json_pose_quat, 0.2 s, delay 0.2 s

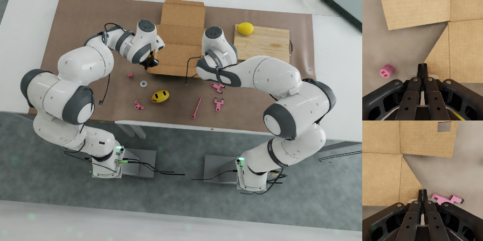R 440 -118 66, -1 -6 -100, 5 -100 6, 3. L 447 223 68, -2 15 -99, -12 -98 -14, 3. Camera -141 -8 1182, 26 1 -97, 8 -100 1
{"right": {"position": [0.440, -0.118, 0.066], "rotation": [0.029, 0.999, 0.022, -0.006], "gripper": 0.003}, "left": {"position": [0.447, 0.223, 0.068], "rotation": [0.073, -0.996, 0.058, 0.014], "gripper": 0.003}}

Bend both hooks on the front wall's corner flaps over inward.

{"right": {"position": [0.445, -0.120, 0.065], "rotation": [0.078, 0.996, 0.039, -0.007], "gripper": 0.000}, "left": {"position": [0.450, 0.217, 0.069], "rotation": [0.121, -0.990, 0.078, 0.005], "gripper": 0.000}}
